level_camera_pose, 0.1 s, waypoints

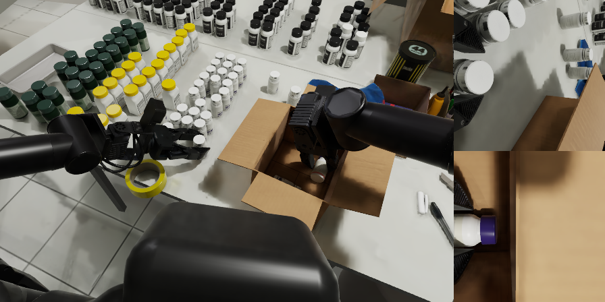R 264 696 446, 37 93 4, 83 -31 -47, 45. L -74 680 511, 79 51 34, 40 0 -92, 49. Camera 726, 0 81 58, 100 0 0
R566674361537593504583469453045 L481670378579551534540500408049

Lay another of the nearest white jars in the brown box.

R566674361537593504583469453043 L481670378579551534540500408029
